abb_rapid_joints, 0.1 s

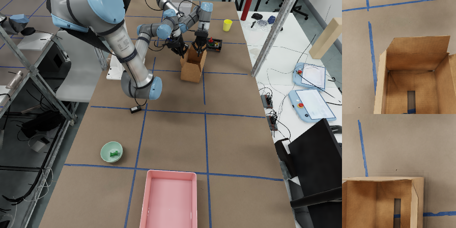R joints 23 -42 101 -107 88 -184, 428 -22 157, 30 -7 -95, -93 19 -31, 4. L joints -43 -141 -74 -119 -133 27, 542 1 159, -8 -42 -90, -98 18 0, 0. Camera 413 -1115 1010, -4 57 -82, 100 6 0
T_ROB_R: MoveAbsJ [23.4,-42.2,100.9,-106.5,88.5,-184.5], vmax, fine, tool0;
T_ROB_R: g_MoveTo 3.6;
T_ROB_L: MoveAbsJ [-43.1,-141.2,-73.7,-119.3,-133.3,27.0], vmax, fine, tool0;
T_ROB_L: g_MoveTo 0.0;

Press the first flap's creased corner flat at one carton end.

T_ROB_R: g_MoveTo 0.0;
T_ROB_L: MoveAbsJ [-44.7,-144.7,-68.2,-120.6,-134.6,27.9], vmax, fine, tool0;
